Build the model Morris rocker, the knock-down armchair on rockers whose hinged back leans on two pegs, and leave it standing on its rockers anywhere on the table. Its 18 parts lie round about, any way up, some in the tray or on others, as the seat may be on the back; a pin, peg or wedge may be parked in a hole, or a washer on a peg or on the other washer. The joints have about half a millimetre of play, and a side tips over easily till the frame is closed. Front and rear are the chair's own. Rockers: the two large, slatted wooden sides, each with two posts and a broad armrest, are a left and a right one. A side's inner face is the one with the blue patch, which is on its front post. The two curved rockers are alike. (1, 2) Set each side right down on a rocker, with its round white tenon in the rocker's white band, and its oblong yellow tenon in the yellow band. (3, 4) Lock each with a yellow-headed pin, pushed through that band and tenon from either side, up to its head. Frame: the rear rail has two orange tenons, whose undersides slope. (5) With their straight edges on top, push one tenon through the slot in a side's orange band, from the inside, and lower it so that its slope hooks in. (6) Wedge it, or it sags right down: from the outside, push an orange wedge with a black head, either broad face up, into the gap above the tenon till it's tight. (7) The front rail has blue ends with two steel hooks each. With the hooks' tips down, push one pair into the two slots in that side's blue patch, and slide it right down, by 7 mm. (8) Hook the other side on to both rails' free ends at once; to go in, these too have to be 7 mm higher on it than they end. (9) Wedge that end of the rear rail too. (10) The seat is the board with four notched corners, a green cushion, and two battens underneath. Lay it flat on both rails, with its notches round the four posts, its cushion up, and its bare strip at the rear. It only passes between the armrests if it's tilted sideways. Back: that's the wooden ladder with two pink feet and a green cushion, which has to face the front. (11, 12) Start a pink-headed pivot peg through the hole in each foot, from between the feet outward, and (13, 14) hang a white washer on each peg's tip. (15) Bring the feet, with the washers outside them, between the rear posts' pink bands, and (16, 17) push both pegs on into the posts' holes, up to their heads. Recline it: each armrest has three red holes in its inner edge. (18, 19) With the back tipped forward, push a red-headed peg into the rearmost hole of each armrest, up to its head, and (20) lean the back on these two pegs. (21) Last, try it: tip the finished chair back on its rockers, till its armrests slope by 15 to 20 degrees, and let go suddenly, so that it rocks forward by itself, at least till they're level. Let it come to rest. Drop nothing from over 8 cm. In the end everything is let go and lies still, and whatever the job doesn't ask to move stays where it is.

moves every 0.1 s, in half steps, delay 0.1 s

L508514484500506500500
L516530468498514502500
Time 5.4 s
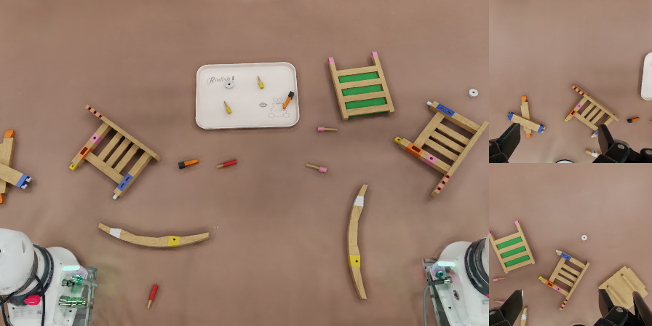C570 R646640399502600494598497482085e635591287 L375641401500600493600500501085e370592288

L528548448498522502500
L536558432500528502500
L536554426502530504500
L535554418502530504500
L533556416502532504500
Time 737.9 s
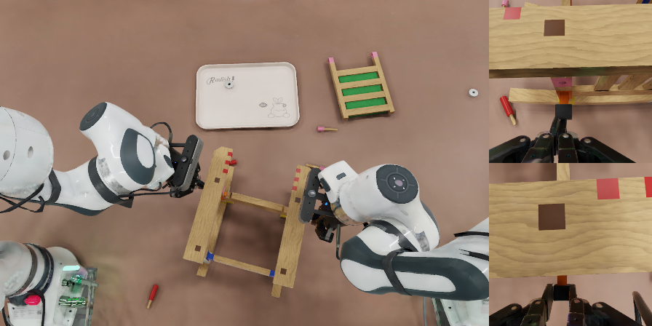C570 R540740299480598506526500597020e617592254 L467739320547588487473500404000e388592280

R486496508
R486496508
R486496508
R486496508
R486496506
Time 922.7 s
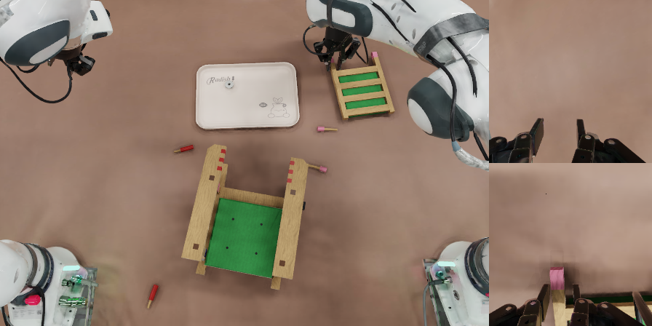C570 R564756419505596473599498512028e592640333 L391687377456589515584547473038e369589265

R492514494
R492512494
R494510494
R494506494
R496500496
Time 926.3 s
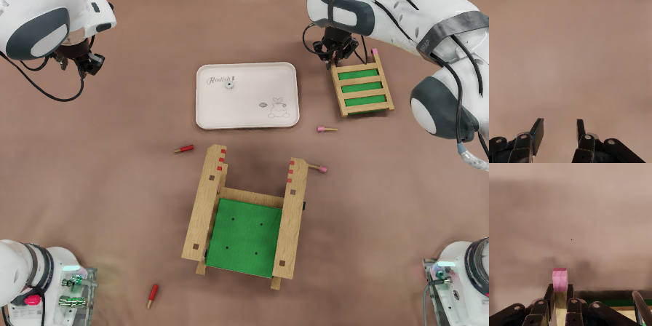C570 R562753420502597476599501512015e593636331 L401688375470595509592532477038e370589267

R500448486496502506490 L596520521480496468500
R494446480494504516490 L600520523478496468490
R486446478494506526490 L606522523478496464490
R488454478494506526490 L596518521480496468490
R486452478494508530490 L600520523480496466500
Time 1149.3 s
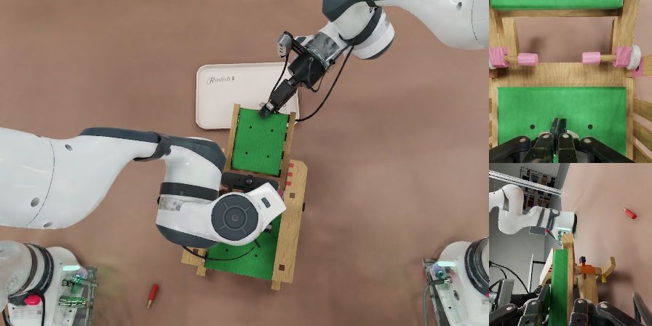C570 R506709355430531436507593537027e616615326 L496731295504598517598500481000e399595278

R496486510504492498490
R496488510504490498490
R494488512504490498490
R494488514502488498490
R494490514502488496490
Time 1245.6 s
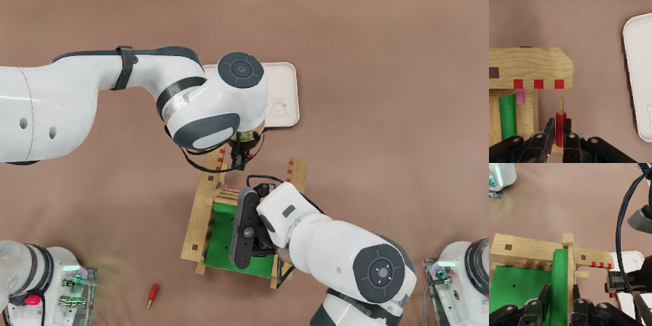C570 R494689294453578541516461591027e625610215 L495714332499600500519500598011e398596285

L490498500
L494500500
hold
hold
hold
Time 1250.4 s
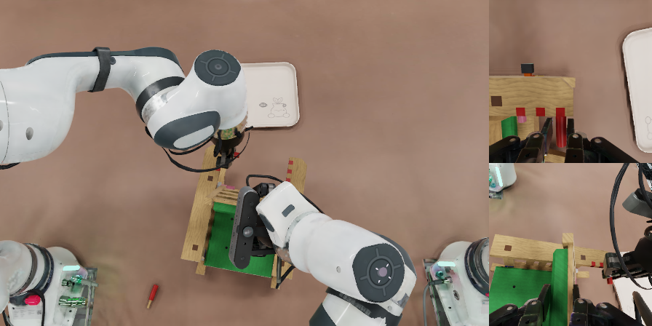C570 R494689294453578541516461591026e625609216 L487714333500600500519500598024e392594282

L504500498
L508500496
L508500496
L508500496
L508500496
L508500496
L506500496
L506496498
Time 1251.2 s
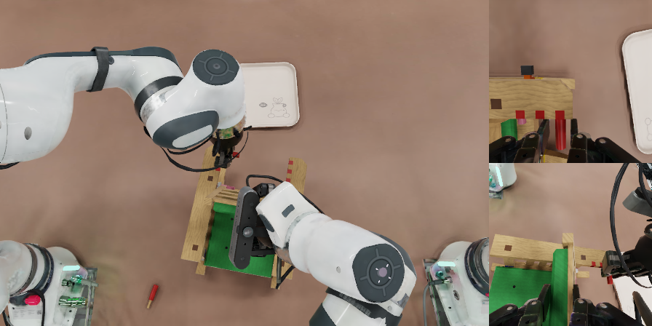C570 R494689294453578541516461591026e625609216 L487714333500600500519500598024e392594282

L506494500
L504488500
L504482500
L504472500
L502464500
L500452498
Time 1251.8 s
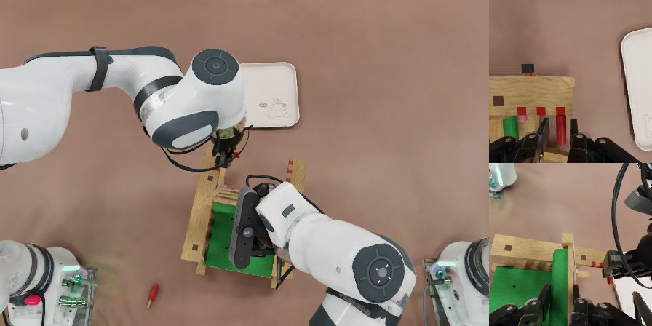C570 R494689294453578541516461591026e625609216 L487712333501600501519499598024e391593281

L500442498
L500442498
L500446498
L500464498
L500480498
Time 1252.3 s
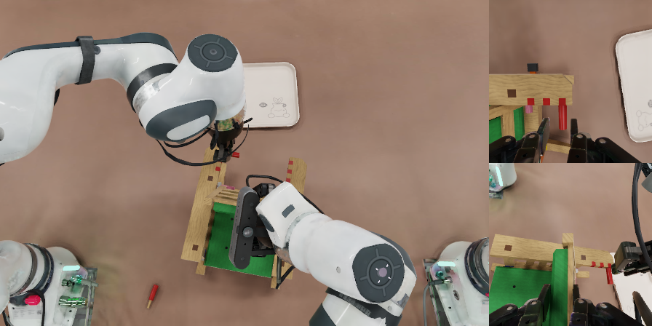C570 R494689294453578541516461591026e625609216 L487703333501600501519498598024e388592279

L502492498
hold
hold
hold
L504502502
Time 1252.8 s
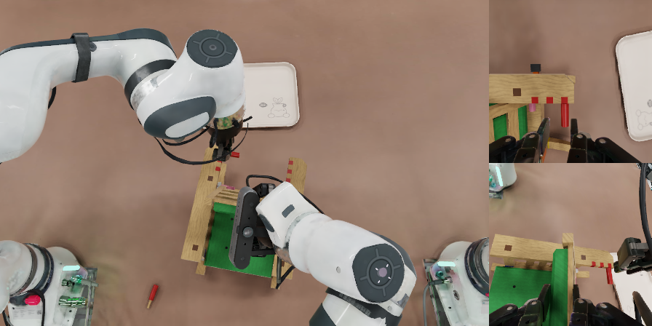C570 R494689294453578541516461591026e625609216 L487701333500600501519499598024e388592279

L504504502
L502504502
L502506502
L502504502
L502504502
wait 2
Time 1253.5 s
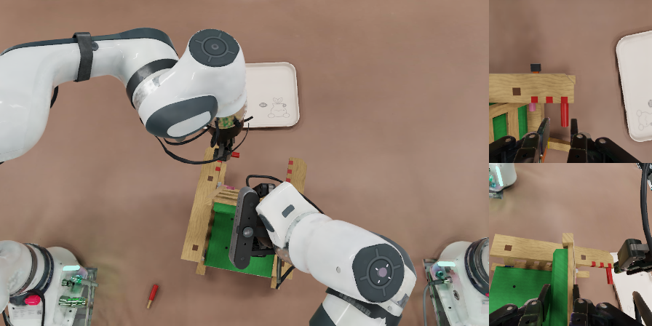C570 R494689294453578541516461591026e625609216 L487702333500600500519500598024e388592279

hold
hold
hold
L494498508500508500512
L486496512500518500512
L476494522500530502512
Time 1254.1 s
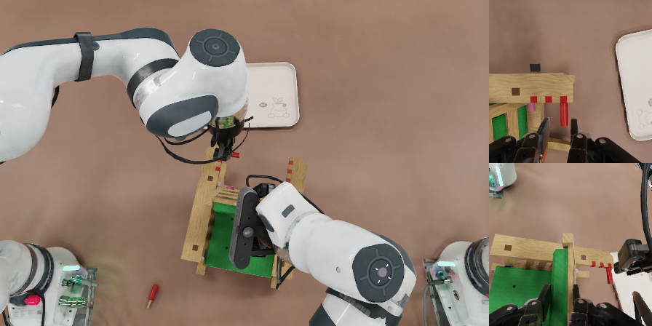C570 R494689294453578541516461591026e625609216 L487702333500600500523500597034e388592279

L466494528500538502500
L458492532500546502500
L454490534500550502500
L448488532498552502500
L446486528498552502500
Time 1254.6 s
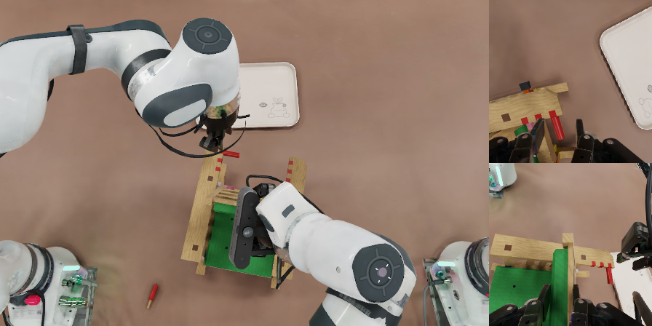C570 R494689294453578541516461591026e625609216 L483702339499600499550501586036e387592280

L444486524498552502500
L446486520498552502500
L444488514496552502500
L444490512496552502500
L444492508496552500500
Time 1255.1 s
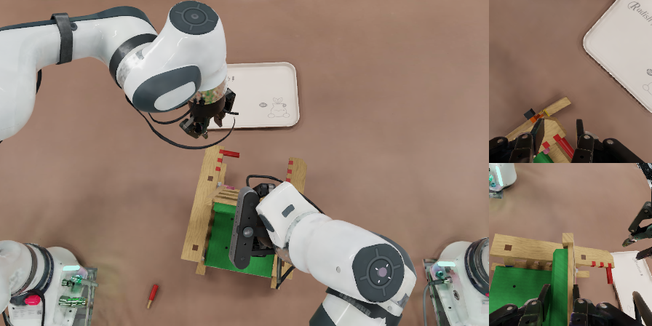C570 R494689294453578541516461591026e625609216 L476701344497600497577504563036e386592280

L442492506496550500500
L442494502496550500500
L440494498496552500500
L440496494494552500500
L440496492494552500500
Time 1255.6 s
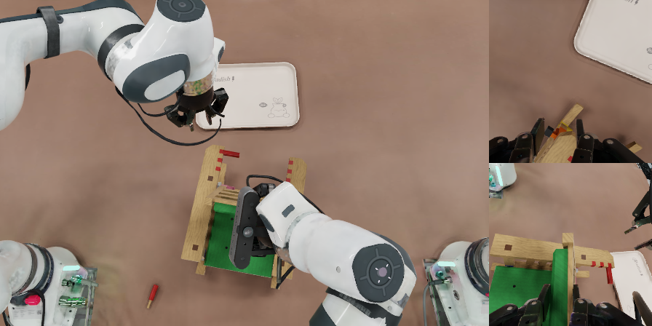C570 R494689294453578541516461591026e625609216 L470701346495600495594506533036e384591280

L440498490494552500500
L440498488494550500500
L440498486492550498500
L440500484492550498500
L440500484492552498500
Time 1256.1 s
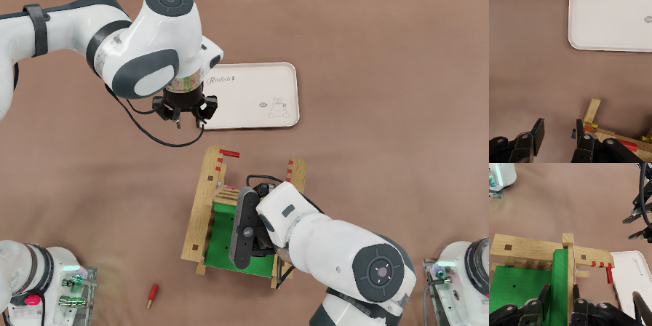C570 R494689294453578541516461591026e625609216 L463701346493599492600507498036e381591279

L440502482492552498500
L440502480490550498500
L442502480490550498500
L442502478488550498500
L444504478488550496500
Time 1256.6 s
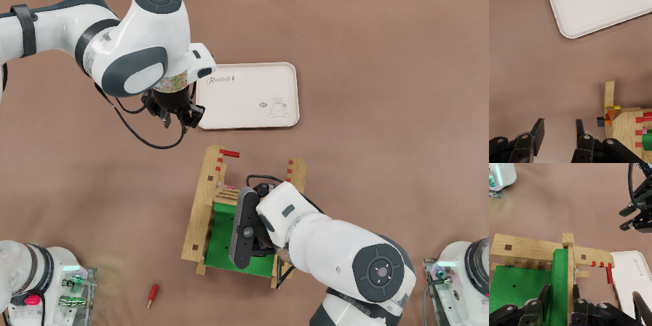C570 R494689294453578541516461591026e625609216 L456702344490599487593505464036e379590278

L446504476488550496500
L446504474488550496500
L448504472488550494500
L450506472488550494500
L450506470486550494500
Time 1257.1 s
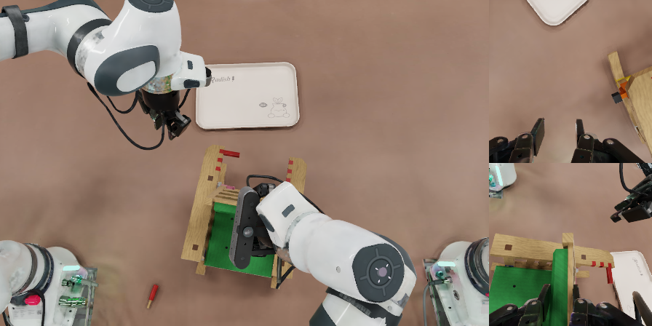C570 R494689294453578541516461591026e625609216 L449703342487598482575499434036e378590278

L452506468486550494500
L454508464484550494500
L456508462484550494500
L456510456484548494500
L456512454484548494500
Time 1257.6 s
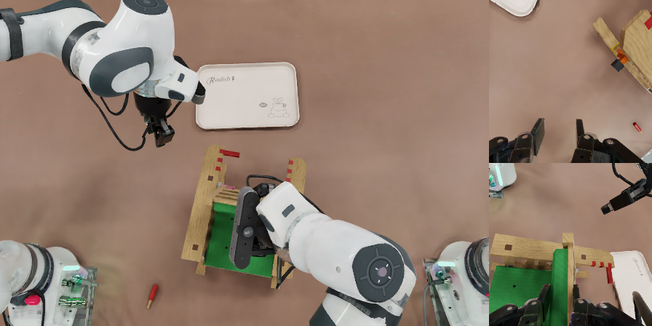C570 R494689294453578541516461591026e625609216 L443706338482596477549488414036e377590278

L458514450482548494500
L458514448482548494500
L458514446480548494500
L458516444480548494500
L460518442478546492500
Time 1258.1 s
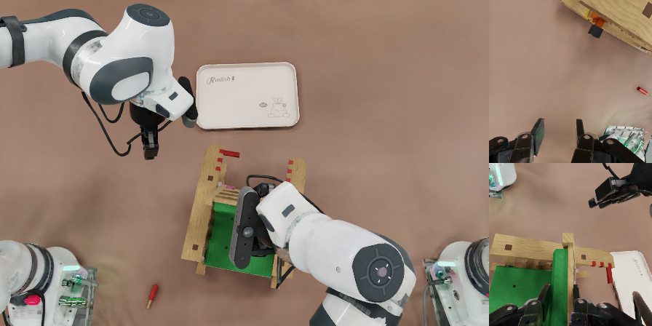C570 R494689294453578541516461591026e625609216 L438709331477593470519475405036e377590278

L462520442478546492500
L462520440478546490500
L464520440478546490500
L466522440478546488500
L468522438478544486500
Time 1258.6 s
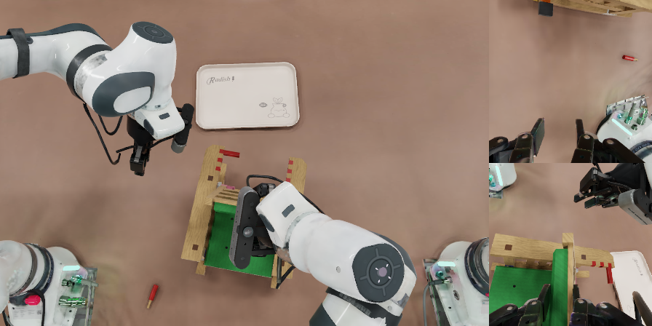C570 R494689294453578541516461591026e625609216 L434713322472589464488460409036e377590278

L468524436478544482500
L470526436478544482500
L470526434478542480500
L472528434480542478500
L474530432480542476500
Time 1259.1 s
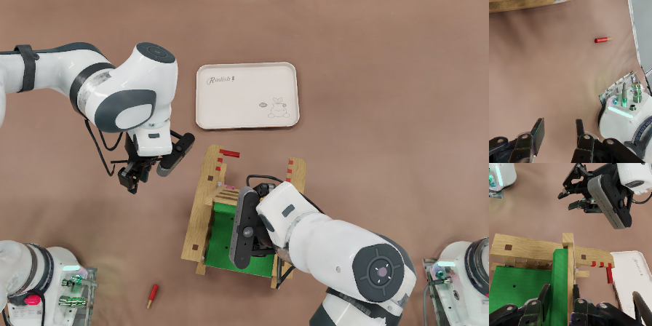C570 R494689294453578541516461591026e625609216 L431717312469585458459448425036e377590277

L476532430482542474500
L476534428482540472500
L476536426482540472500
L478536424482540472500
L478538424484542472500
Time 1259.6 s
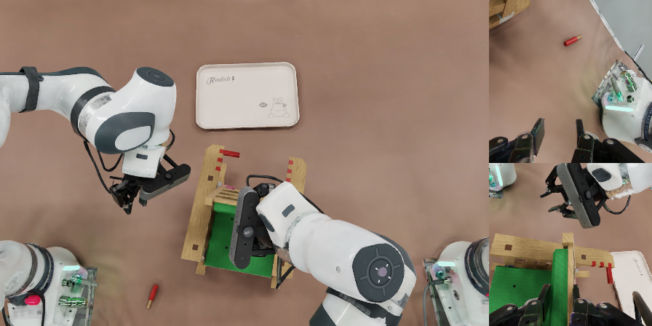C570 R494689294453578541516461591026e625609216 L429723300469582453433446449036e377590277

L481540422484542470500
L483540422486542470500
L485542420488542468500
L487542420490542468500
L491542420492540466500
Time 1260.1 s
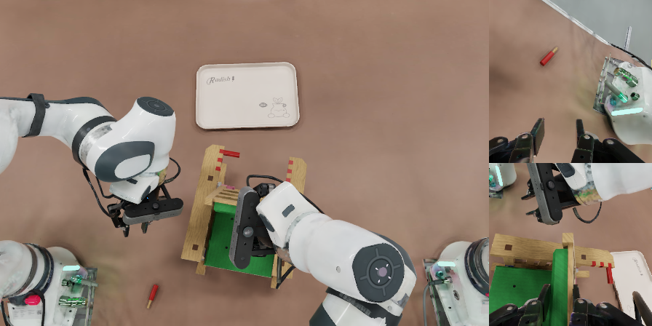C570 R494689294453578541516462591026e625609216 L429731287470581450414455478036e377590276

L493542420494540466500
L499542422496540464500
L502542424498540462500
L506544424502540460500
L506542430504536462500
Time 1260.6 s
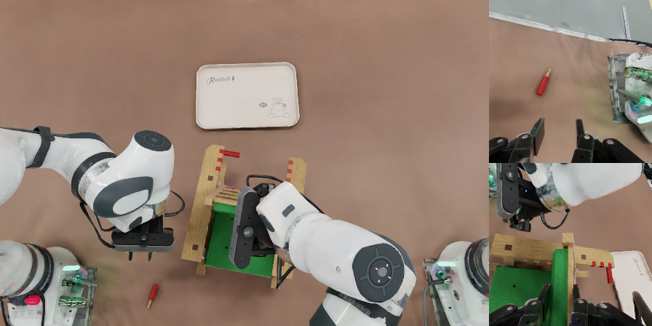C570 R494689294453578541516462591026e625609216 L432739273475584452403474505036e378590274

L500532448506526470500
L498526458506522476500
L498522468506518478500
L500522470508516478500
L496522474508514482500
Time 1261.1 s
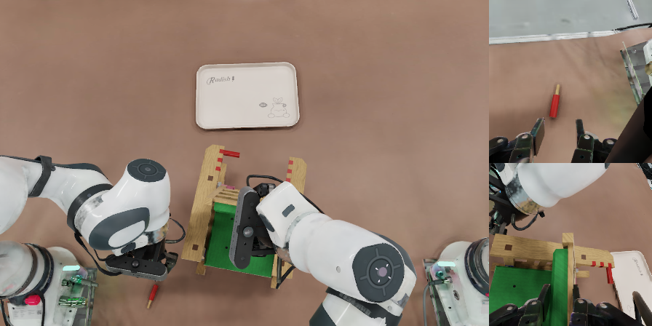C570 R494689294453578541516462591026e625609216 L436743265482588455402490519036e379590272

L490520480508512486500
L488518484508510488500
L490518488508508490500
L490518488508508490500
L490520488508508490500
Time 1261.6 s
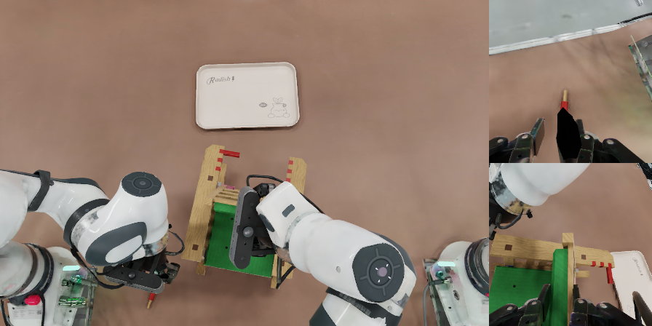C570 R494689294453578541516462591026e625609216 L438745261486590458403497526036e380590271

L488520488508508490500
L486518494508506494500
L482516498506502496500
L482514502506500498500
L482512504506500498500
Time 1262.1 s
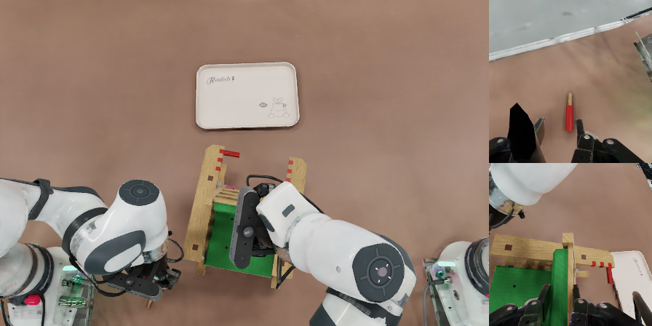C570 R494689294453578541516462591026e625609216 L439746259488590458404501528036e380590270

L480512506506500498500
L480512504506500498500
L482510504
L488506500
L496500500
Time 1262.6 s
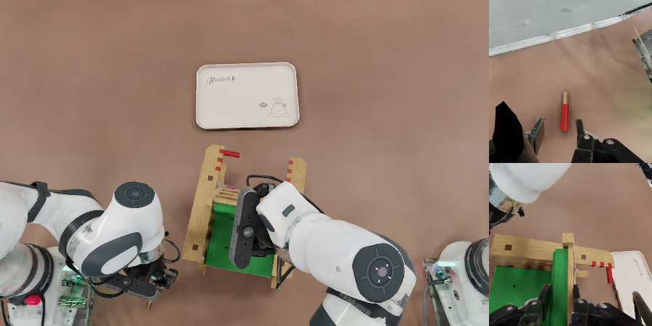C570 R494689294453578541516462591026e625609216 L436748259489591461404500528036e380590270

L500496498
L502494498
L502494498
L502494500
L502494500
L502494500
L502496500
hold
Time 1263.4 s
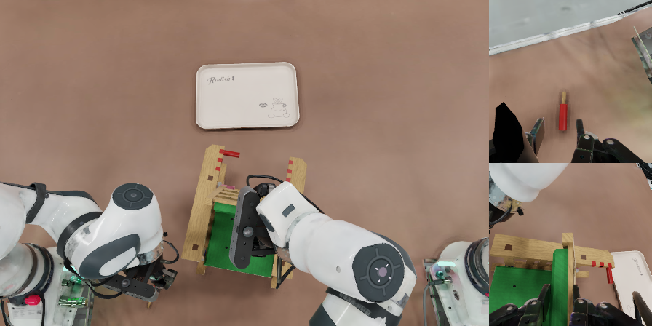C570 R494689294453578541516462591026e625609216 L437748259489591461404501529036e380590270

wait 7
L500502498
L500504498500502502500
L500508496
L500514494500504502500
L500522490
L500530488
L498538488
L496546492502506502500
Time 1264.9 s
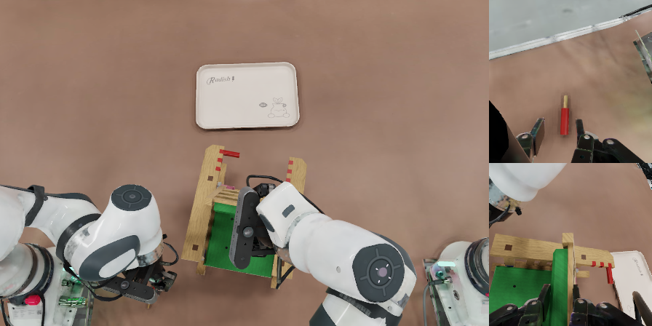C570 R494689294453578541516462591027e625609216 L436748257490591460404502528036e381590269

L496548494504506502500
L498548496504506502500
L500542498504504502500
L504540496504504502500
L506538496504504502500
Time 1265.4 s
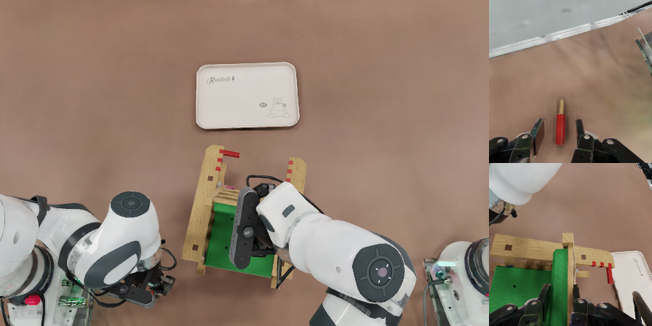C570 R494689294453578541516462591027e625609216 L435753256489591460404502529036e386591269

L510532498504504502500
L510530498
L512528498
L512528498
L512528498
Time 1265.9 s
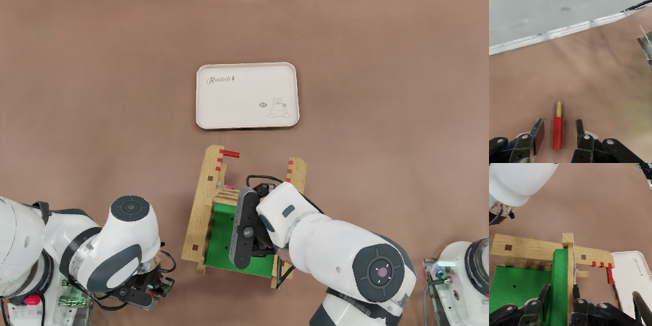C570 R494689294453578541516462591027e625609216 L434755255489591460404501529036e389591268

L512526500
L512524500
L512522502
L512520502
L512520502
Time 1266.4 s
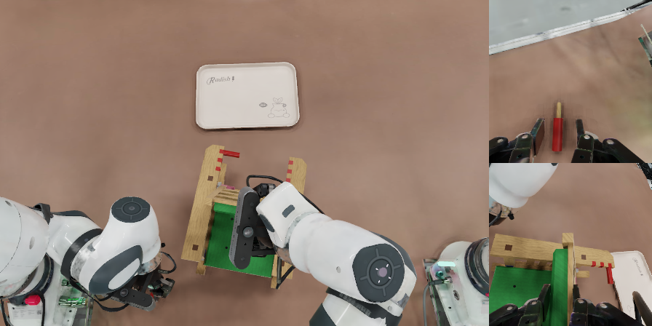C570 R494689294453578541516462591027e625609216 L434756255489591461404501529036e391592268

L510518500
L504516500
L500512500
L498506500
hold
